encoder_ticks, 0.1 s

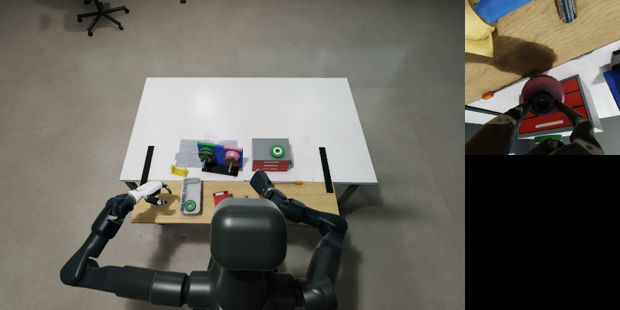R joints -53 -33 57 -14 -73 8 48, 494 -79 93, 56 -26 -79, 51 86 8, 29, tips 8 90 174, 9 139 188, -5 90 119, -23 94 124, -42 95 121. L joints -18 76 -9 -18 -11 12 -35, 368 326 175, -14 -48 -87, 97 -24 -2, 38, tips -14 107 165, -14 169 173, 1 110 113, 22 112 112, 38 116 113. Camera -89 12 1257, 53 4 -85, 4 -100 -1
1439,1675,2696,1890,1219,2145,2592,29,8,90,174,9,139,188,-5,90,119,-23,94,124,-42,95,121,1844,2915,1946,1848,1919,2181,1649,38,-14,107,165,-14,169,173,1,110,113,22,112,112,38,116,113

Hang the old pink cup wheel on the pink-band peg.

1440,1723,2721,1865,1096,2131,2601,0,8,90,174,9,139,188,-5,90,119,-23,94,124,-42,95,121,1844,2915,1946,1848,1919,2181,1649,42,-14,107,165,-14,168,173,1,110,113,22,112,112,38,116,113
